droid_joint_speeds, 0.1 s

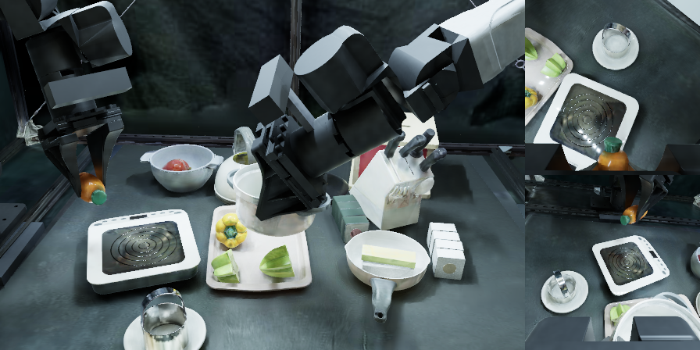R joints 16 108 80 -10 21 4, -70 28 144, 16 79 -59, 98 -7 17, 7. L joints 6 62 49 -60 22 52, -3 276 134, -33 -32 -89, -68 73 -1, 28. Camera -599 -5 474, 88 6 -47, 7 -100 0

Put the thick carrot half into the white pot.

[-0.33, 0.70, 1.03, -0.27, -0.67, -0.54, 1.00, 0.13, -0.24, 0.18, -0.21, -0.35, -0.91, 1.00]
